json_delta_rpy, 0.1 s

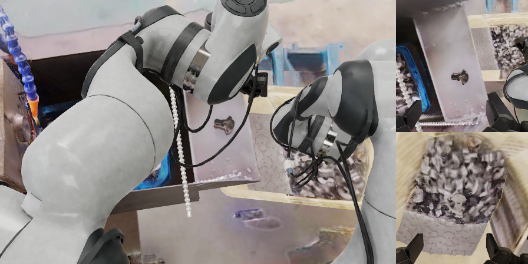R 432 -374 526, 0 0 -100, -98 -18 0, 89. L 454 -107 897, 0 1 -100, -27 -96 -1, 90. Camera 58 13 1855, 32 -5 -95, -14 -99 0

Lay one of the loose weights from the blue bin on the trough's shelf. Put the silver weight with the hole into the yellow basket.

{"done": true}
